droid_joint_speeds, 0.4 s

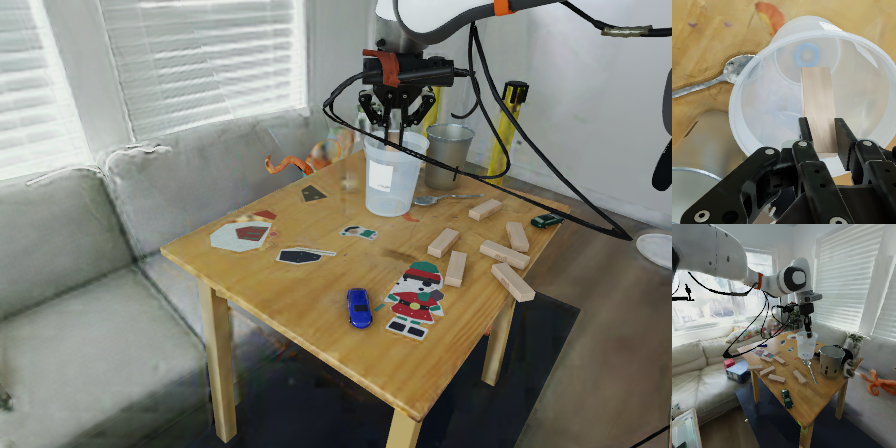R joints 1 16 -7 -88 -8 109 57, 668 -95 140, 8 -16 -98, 87 50 -1, 24. Camera 323 605 420, 48 -71 -52, -83 -56 0

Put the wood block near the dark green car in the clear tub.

[0.00, 0.00, 0.01, -0.11, -0.01, 0.11, 0.02, 1.00]
